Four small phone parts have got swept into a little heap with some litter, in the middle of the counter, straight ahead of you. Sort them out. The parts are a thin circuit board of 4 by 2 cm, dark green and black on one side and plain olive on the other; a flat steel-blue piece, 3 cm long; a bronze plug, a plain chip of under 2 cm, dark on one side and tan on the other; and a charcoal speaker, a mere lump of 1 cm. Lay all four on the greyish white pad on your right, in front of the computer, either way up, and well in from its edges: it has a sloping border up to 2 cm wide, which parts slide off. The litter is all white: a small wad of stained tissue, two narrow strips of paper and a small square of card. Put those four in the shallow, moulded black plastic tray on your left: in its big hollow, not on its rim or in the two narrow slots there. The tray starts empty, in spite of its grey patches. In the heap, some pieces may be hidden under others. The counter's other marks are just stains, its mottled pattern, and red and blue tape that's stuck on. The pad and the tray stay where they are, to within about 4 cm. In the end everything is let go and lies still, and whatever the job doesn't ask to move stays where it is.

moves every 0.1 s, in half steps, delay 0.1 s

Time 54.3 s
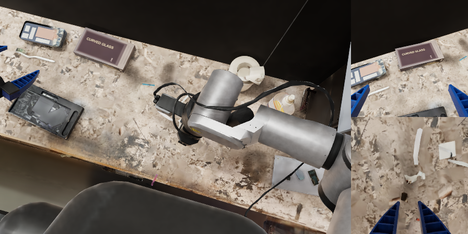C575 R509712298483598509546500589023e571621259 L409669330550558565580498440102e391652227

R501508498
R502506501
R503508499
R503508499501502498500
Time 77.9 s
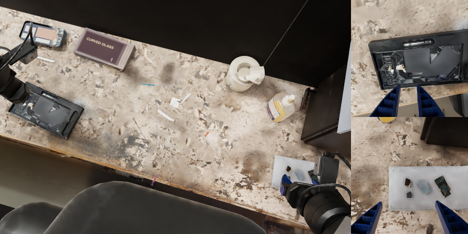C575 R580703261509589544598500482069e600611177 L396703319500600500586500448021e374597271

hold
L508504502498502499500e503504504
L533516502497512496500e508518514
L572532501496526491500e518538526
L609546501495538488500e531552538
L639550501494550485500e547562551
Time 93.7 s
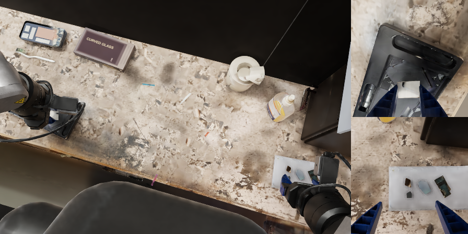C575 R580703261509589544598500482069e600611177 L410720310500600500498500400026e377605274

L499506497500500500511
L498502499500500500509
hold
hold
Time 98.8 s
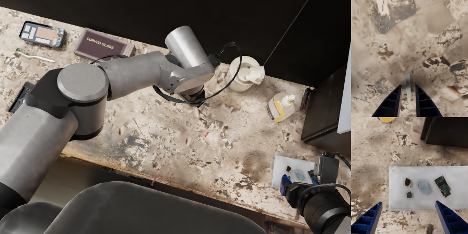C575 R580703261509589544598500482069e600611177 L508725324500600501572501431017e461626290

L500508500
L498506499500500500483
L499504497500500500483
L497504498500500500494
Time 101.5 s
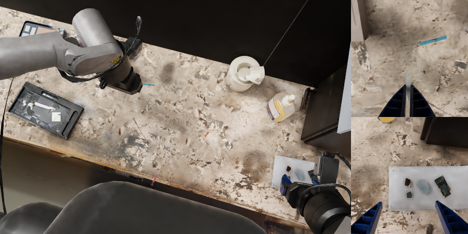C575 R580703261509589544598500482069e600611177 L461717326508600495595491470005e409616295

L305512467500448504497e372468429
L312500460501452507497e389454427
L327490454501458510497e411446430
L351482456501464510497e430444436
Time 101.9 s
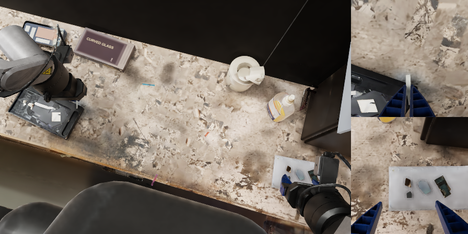C575 R580703261509589544598500482069e600611177 L423719319506600498600494506005e385610282

L380478461501472510497e449448447
L412478469502480508497e467456461
L450484479502490505497e481472476
L480494491e492488489
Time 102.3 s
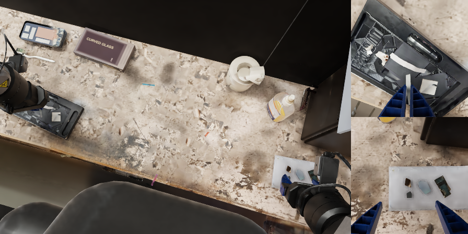C575 R580703261509589544598500482069e600611177 L400715312499600500597501524005e376600273

hold
hold
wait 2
L499508502
L499518502
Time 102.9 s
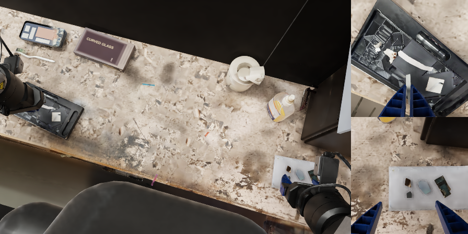C575 R580703261509589544598500482069e600611177 L399715312499600500597501524005e375600272

L502524501
L501526498
L499526497
L499526497
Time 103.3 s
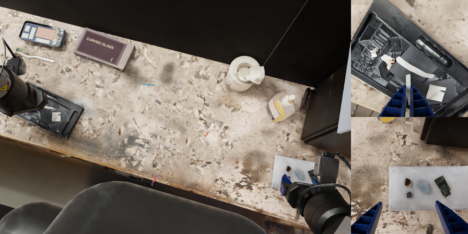C575 R580703261509589544598500482069e600611177 L399719312499600500597500525005e376603273

L499516497500500500514
L501506498500500500511
L499502497500500500508
hold
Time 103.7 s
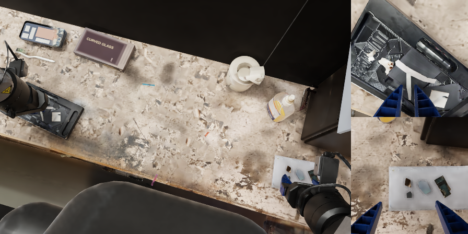C575 R580703261509589544598500482069e600611177 L399721312499600500597500525014e376604273

hold
hold
L500488500
L500476500
L501446494500500500540
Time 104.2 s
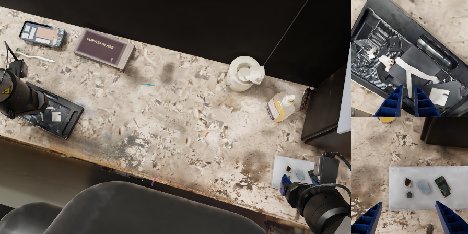C575 R580703261509589544598500482069e600611177 L399720311499600500597501524014e376603273

L505422487501500498540
L509418471503500499540
L513424457502500501523
L509458471500502500511
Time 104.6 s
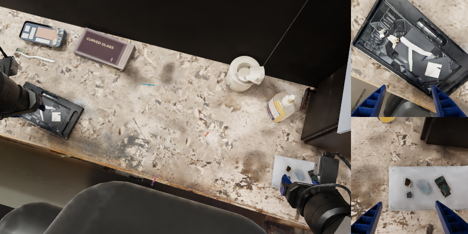C575 R580703261509589544598500482069e600611177 L401705305500600500597500525067e373592269

L503486495
L501498503
hold
hold
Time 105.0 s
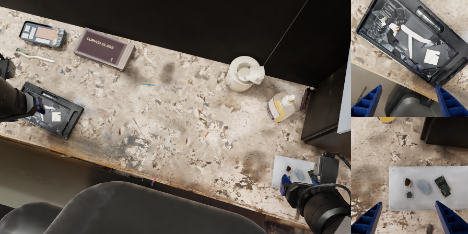C575 R580703261509589544598500482069e600611177 L401703304500600500597500524069e372588267

hold
hold
hold
hold
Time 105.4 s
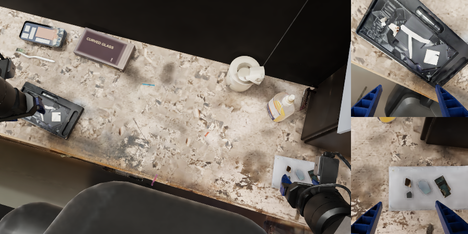C575 R580703261509589544598500482069e600611177 L401703304500600500597500524069e372588267

hold
hold
hold
hold
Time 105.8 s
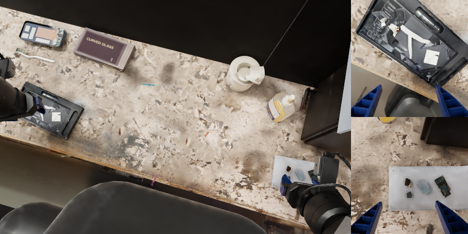C575 R580703261509589544598500482069e600611177 L401703304500600500597500524069e372588267

hold
hold
hold
hold
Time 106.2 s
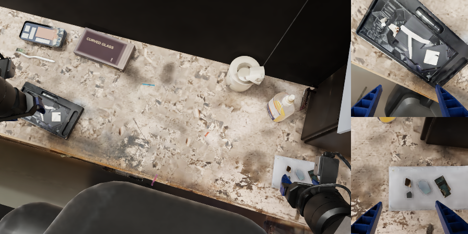C575 R580703261509589544598500482069e600611177 L401703304500600500597500524069e372588267

done
